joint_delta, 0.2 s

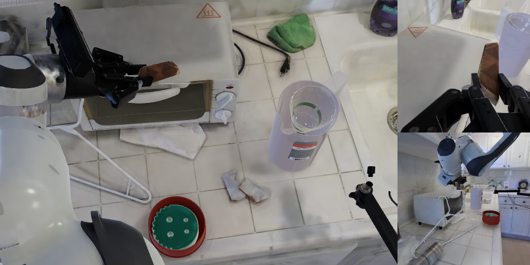R joints 15 26 1 -101 -68 106 -60, 681 -28 270, 25 -85 -46, -95 -31 7, 28. Camera 129 -67 1076, 46 -6 -89, -12 -99 0

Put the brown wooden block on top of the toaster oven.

R459529493543499585464478
